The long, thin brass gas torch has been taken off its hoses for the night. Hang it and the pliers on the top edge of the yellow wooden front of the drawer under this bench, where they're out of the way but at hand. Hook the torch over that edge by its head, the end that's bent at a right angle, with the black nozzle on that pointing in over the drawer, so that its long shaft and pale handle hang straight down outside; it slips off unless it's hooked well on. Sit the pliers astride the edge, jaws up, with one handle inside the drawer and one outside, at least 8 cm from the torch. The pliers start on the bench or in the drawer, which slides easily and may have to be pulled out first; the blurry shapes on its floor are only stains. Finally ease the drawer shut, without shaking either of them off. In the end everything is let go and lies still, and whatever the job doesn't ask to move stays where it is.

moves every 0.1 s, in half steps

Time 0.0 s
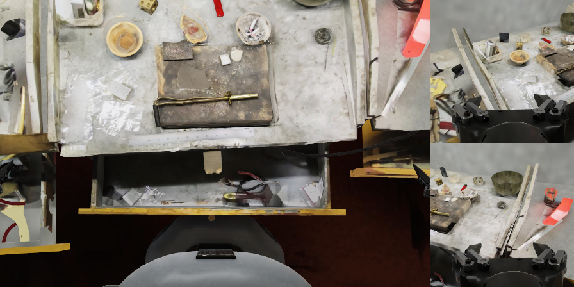C580 R612721285471560575593500536090e607688145 L387719286530558575593499464090e393685144

R494510500498496500491 L506504504500504500492
R488520499498494498491 L512508507498508500492
R484526497496494498494e512456497 L516510509498508500494e476458509
R482528497496494498500e514444497 L516512509498508500500e476448507
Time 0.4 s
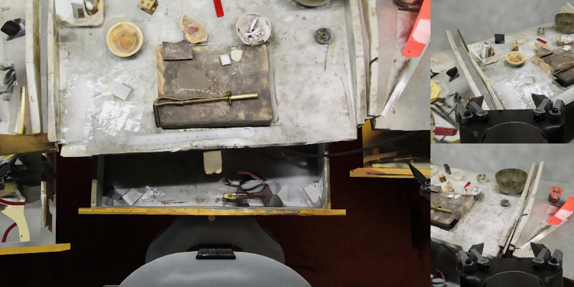C580 R610724285469560574592500539082e608684145 L389720288533558575592499460083e391682146

R482530495494492498500 L514516505494508500500
R482528497496492500500 L514512507496508500500
R484526499496492498500 L516510509498508500500
R488522497496494498500e512464505 L512510505498508500500e482464511
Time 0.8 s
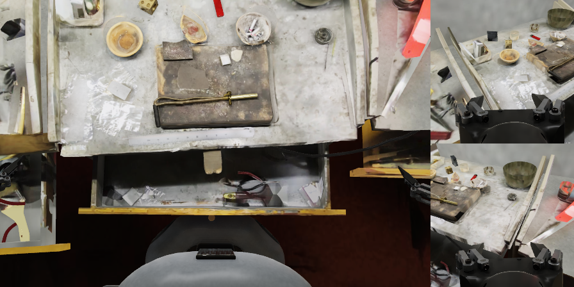C580 R607729285466563570590500544082e610680146 L392722290537560571589498455083e387678148

R486520499498494500491e514460505 L512510507498508500491e481458513
R486526497496494498491 L510514506496506502491
R486528497496494498494 L514510509498508502493
R484526497496492498500 L516510509498508500500
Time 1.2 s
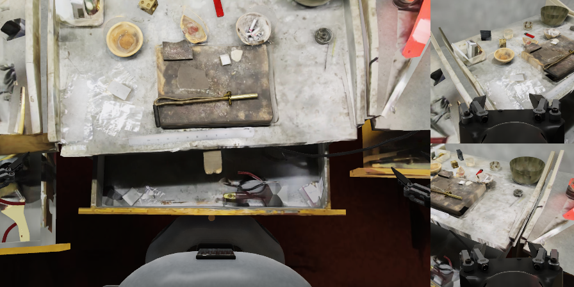C580 R603734285463565567587500549074e613674148 L395724292541561568586498450075e383672152

R484526497496492498500 L516512509498508500500e481478521
R484526497496492498500e515480513 L516512507498510500500e481474521
R484528497496492498500e515478513 L516512507496510500500
R488522497 L510508506496506500500
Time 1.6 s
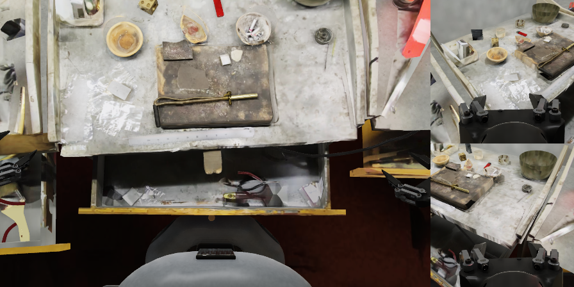C580 R600739284460567563585500553074e616671150 L399726293545562564583498444075e379669156

R490520498498496500491 L510508506498506502491
R486524499498494498491 L512510507498508502491
R484526497496492498494 L518512509498508500494
R484526497496492498500 L516512509498508500500
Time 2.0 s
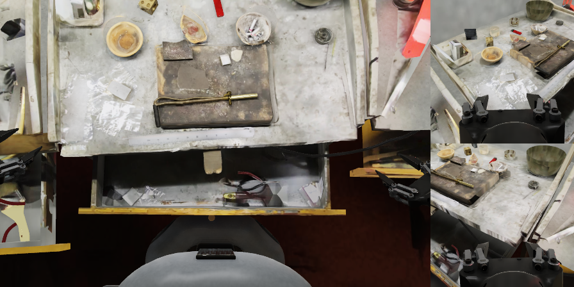C580 R598743284459568561582500557066e618671152 L401727295547563562581498441067e377669159

R484526497496492498500 L516512509498508500500e483486525
R484528497496494500500 L516512509498510500500e483486525
R484526497496494498500 L514512507496510500500
R490520496498494498500 L508508506498506502500
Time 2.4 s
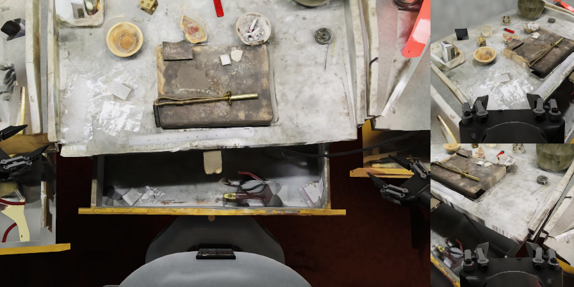C580 R594748284456570556579500561066e621670156 L405730297551564557576497435067e373667165

R488520497498494500491 L510510506498506502491
R486526497498494498491 L514510507498508500491
R484526497498492498494 L518512509498508500493
R484526497496492498500 L514512507498508502500
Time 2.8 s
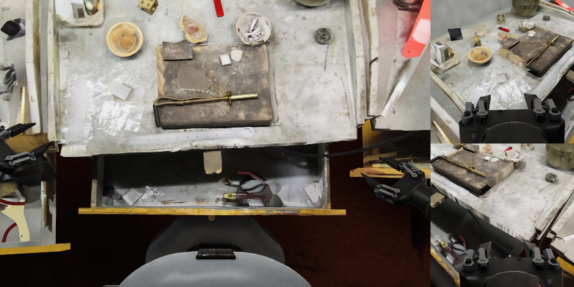C580 R591752283454571553576500565057e623670159 L408731299554565554573497432058e371667169

R486526497496494498500 L516512507498510502500
R484526497496494498500 L516512509498508500500
R484528495498492498500 L516512509498508500500
R488520497498494500500 L510510506498506500500
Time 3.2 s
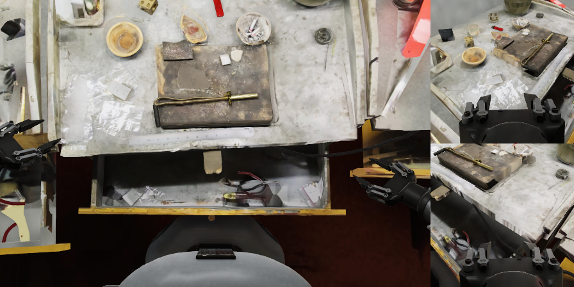C580 R588757283453573550573500569057e625669162 L411733300556565551569496428058e368666173

R490522496496496500491 L510510506498506500491
R488524497498494498491 L514512505498508500491
R484526495498492498494 L518512507498510502494
R484526495498492498500 L516512507498508502500
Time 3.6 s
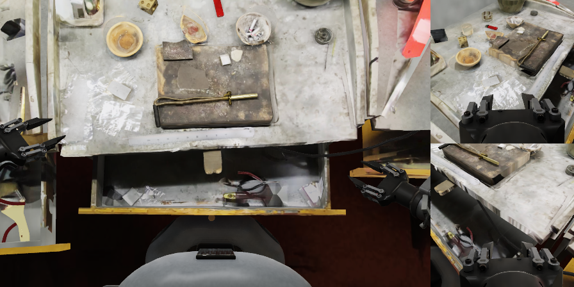C580 R585761282451574547570501572049e628669166 L413735302558566547565496425050e366666178

R486526497498492498500 L516512509498508500500
R486526497496492498500 L516514509498510500500
R486528497498492498500 L516514507498510502500
R490520496 L510510504
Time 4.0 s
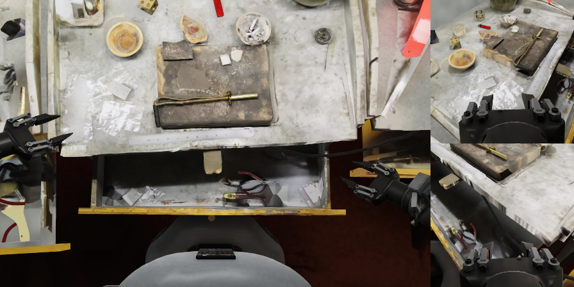C580 R582766282449575543565501576049e630669171 L417737304561567543561496421050e364666183

R490520494498496498491 L512508505500506500491
R486524497498492498491 L514510507500508500491
R484526495498492498494 L516512507498508500493
R486528495498492498500 L516514507498508502500
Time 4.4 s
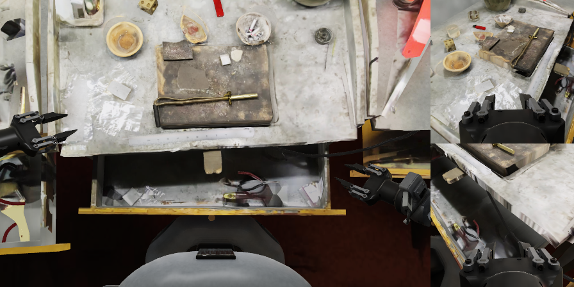C580 R579770282449576540562500579041e632668175 L419738305562567540557496418042e363666188

R484526495498492498500 L516514507498508502500
R486526495498492498500 L516512507500508500500
R486526495498492498500 L516512507500508500500
R492520496 L510510504498506500500
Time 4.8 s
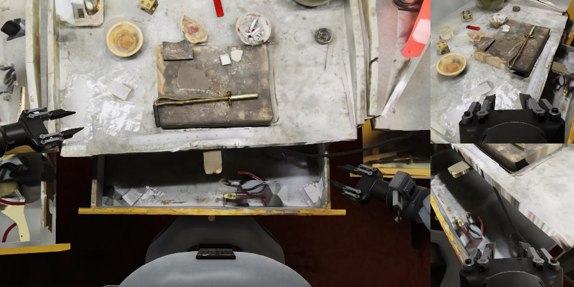C580 R575775281447577536557501582041e635668182 L423741307564568536552496415042e362666194

R490520494498494498491 L512510505498506502491
R486524495498492498491 L512512507500506502491
R484526495498492498493 L518512507500508500493
R486526495498492498500 L514514507498508500500
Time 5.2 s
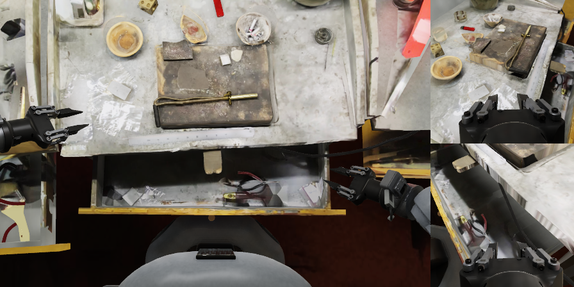C580 R572780281446578532552501585032e637667188 L426742309566568533548496412033e361666198

R486526495498492498500 L516514509498508502500
R486528495498492496500 L516514509500508502500
R486528493498492496500 L516512507500508500500
R490518494 L508510504
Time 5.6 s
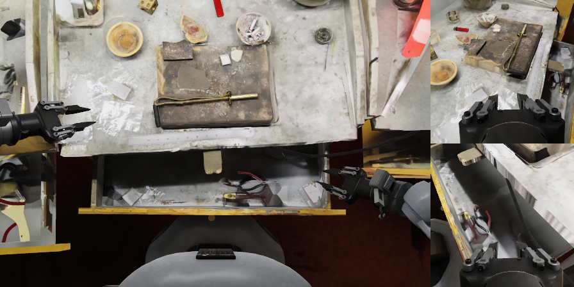C580 R569784280446579529547500588032e638667196 L429744311567568529543496410033e360666204

R492518494500494498491 L510510506500506502492
R488524495500492498491 L514512507500506502492
R486526493498492498494 L518512507500508500494
R486526493498492498500 L516514507498508500500
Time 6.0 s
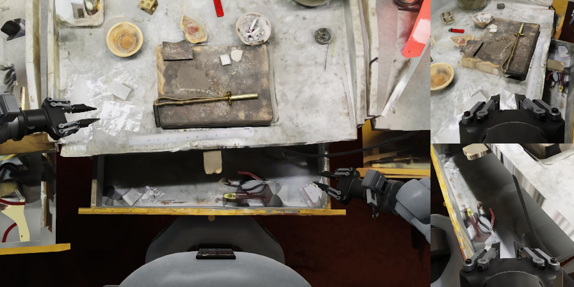C580 R567788279446580526543500590024e639666202 L432746312568569527539497408026e360666208

R486526495498492498500 L516514507498508502500
R486528495498492498500 L516512507500508502500
R486528495500492498500 L516512507500506500500
R492518494 L510510504
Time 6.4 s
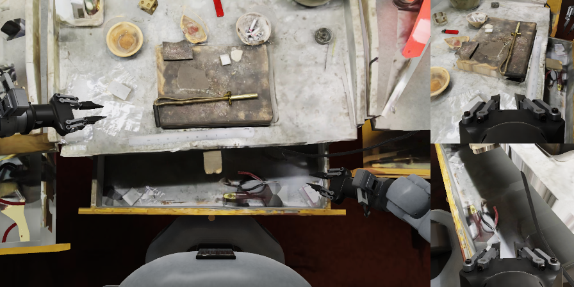C580 R563793279445581522537500593024e639666212 L435748314569569523534497406026e360666215

R492518492498494498500 L510510506500504500495
R488522495500492496500 L514510507500506500495
R486526495500490496500 L518512509500508502500
R486526493500490498500 L516514507500508502500
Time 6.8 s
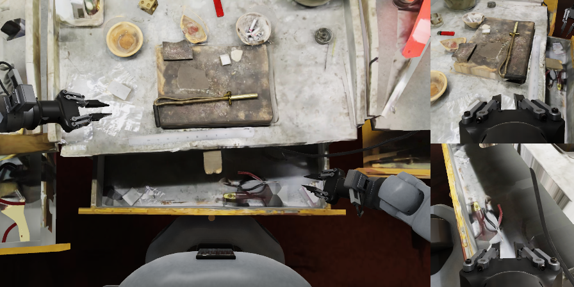C580 R560797278446582519532499595024e639667220 L438750316569569520530497405022e361666219

R486526495500492498500 L516514507500508500500
R486526493498492498500 L516514507500506500500
R486526493498490498500e489498559 L516514507500506502500
R494518496e490494543 L510510504
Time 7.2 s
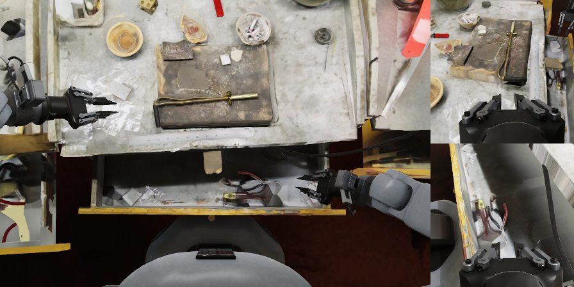C580 R557802277446582516526499596024e637667228 L442752317570570518527498404022e361667224

R496518496500494496500 L510508506500504500500
R490522496502494496500 L512512507500506500500
R484524493500490498500 L518514507500508502500e508492534
R486526493500490498500 L516514507500508502500e508490534
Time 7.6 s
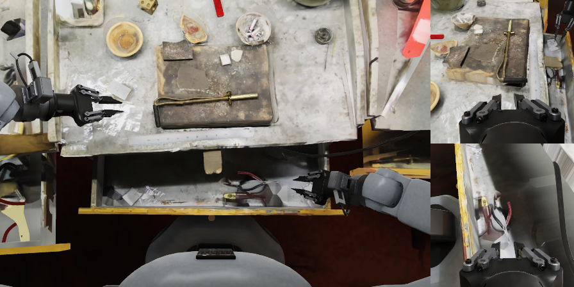C580 R555806277446583513520498598024e635668237 L445754318570570514522498402022e363666229

R488526497500490496500e481502557 L517510511500506500500
R486524497500492496500e477500557 L515510511500506500500
R488522497500492498500 L514510509
R494516494500494498500 L510508506500504502500
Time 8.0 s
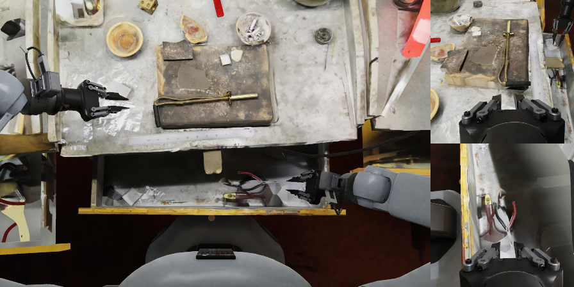C580 R551811276447584510515497599024e631669247 L448756321570570512518499402022e364666235

R496516496500494498500 L510508504
R492518498500494498500 L510508504502504500500
R490518498500494498500e478500541 L510510504500506500500
R492514500502494498500e478498541 L508510504
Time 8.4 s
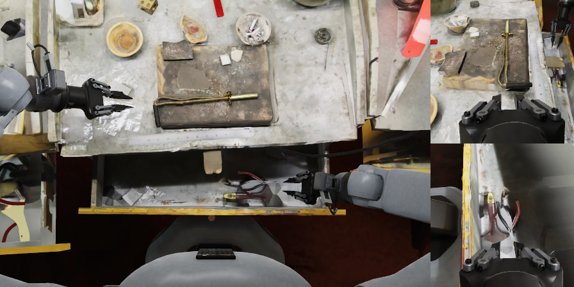C580 R549814276448585508510497599024e628670252 L450757322571570510515499401022e365666238

R496514498500494498500 L508508506
R496512498 L508508504500502500500
R494510498500496498500 L508506504502504500500
R494510500e483498527 L506506502
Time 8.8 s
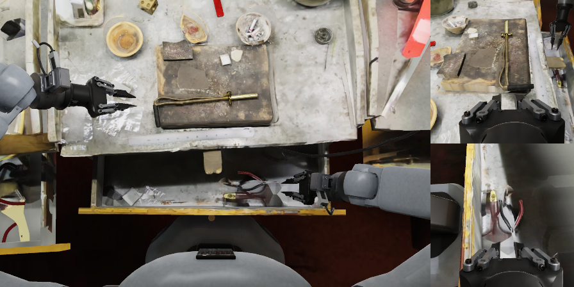C580 R548816275449586506507497600024e626671257 L452758323571570509514500401022e366666240

R494510502502496498500e481498529 L504506502
R500510498 L506506502500502502500
R498508498500496500500 L506506502e507492516
R498510498 L506506502500504500500
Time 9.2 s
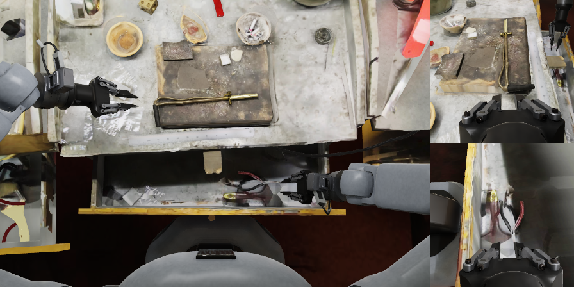C580 R547818275449586505505496600024e623671261 L453759323570570509512500401022e366666242

R496510498500496498500e481500527 L504504504
R494510500e477498529 L504504506
R496508500 L506504504
R500510498500496498500 L506504504500502500500
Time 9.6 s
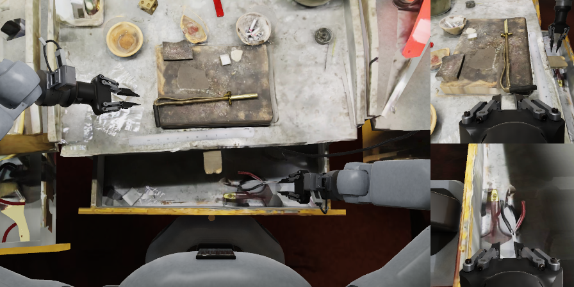C580 R546819275450586505503496600024e620671265 L454759324571570508511500401022e367665244

R496510496 L506506502
R498506498 L504504500500502500500
Re487496515 L504502498
Re489496515
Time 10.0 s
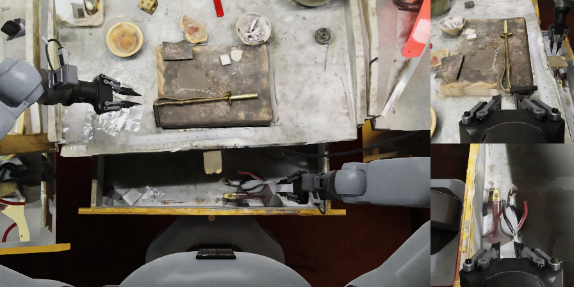C580 R545820275450586504502496600024e618672267 L454760324571570508510500401022e368665245

hold
hold
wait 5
R498504500 L510506500
R496508500 L520512499
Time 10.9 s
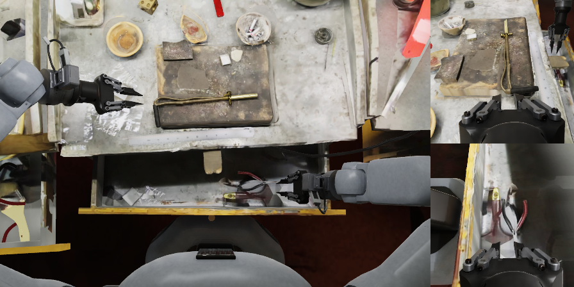C580 R546821275450587504501496600024e617672268 L456761324571570508510501401022e368666246

R494508500 L528514495
R492508502 L528514495
R492508502e481502519 L528512497
R492508500e479502521 L526512497498502500500
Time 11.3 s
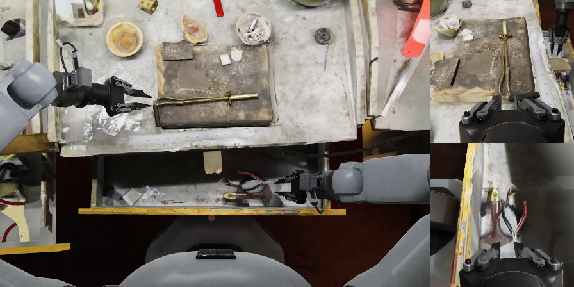C580 R544822275450586504502496600024e615673270 L461763324571570507510500400022e369667249

R496508498 L526512495
R498506498 L516508497
R494510502 L512510499
R490514508 L514514501
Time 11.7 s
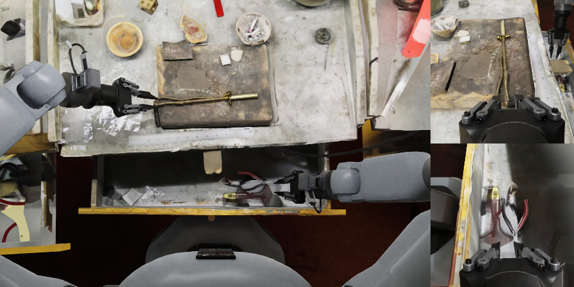C580 R544824275450587504501496600024e613674271 L464765324571570506509500400022e371667251

R489516513e473510523 L516516501e511492518
R492510508e473504523 L508510500e509490514
R496510506 L502504502
R498510508 L504500506
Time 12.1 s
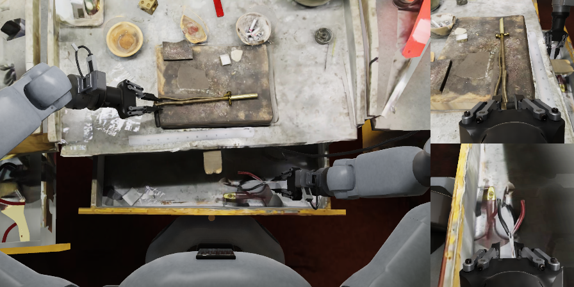C580 R543826278450587504502496600024e609675275 L467768323571571506509499400022e372667254

R494510510 L506502504
R492508510 L504502502
R492504506e479500517
R494506502e475500519 L502502502
